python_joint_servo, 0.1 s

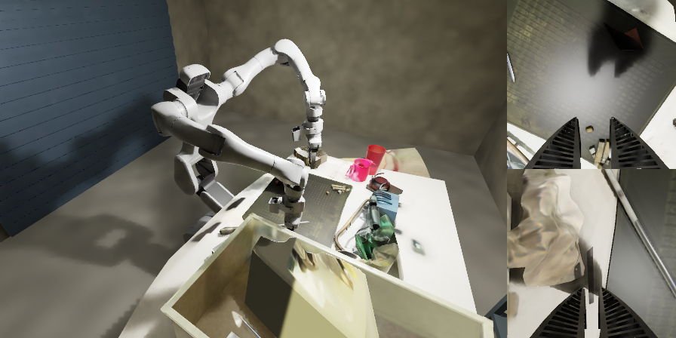R joints 28 -21 -125 -68 -20 50 43, 394 -104 21, 4 1 -100, -19 98 0, 18. L joints -70 48 149 -112 -13 -11 -63, 326 246 194, 8 5 -100, -54 84 0, 41. Base. Camera 657 -818 900, -44 70 -56, 84 54 0
right.servo_j([0.488, -0.359, -2.188, -1.187, -0.346, 0.869, 0.746])
right.gripper.move(0.018)
left.servo_j([-1.218, 0.845, 2.595, -1.960, -0.219, -0.194, -1.093])
left.gripper.move(0.041)
base.move(0.000, 0.000, 0.000)

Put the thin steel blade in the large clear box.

right.servo_j([0.485, -0.358, -2.192, -1.187, -0.350, 0.866, 0.741])
right.gripper.move(0.017)
left.gripper.move(0.042)
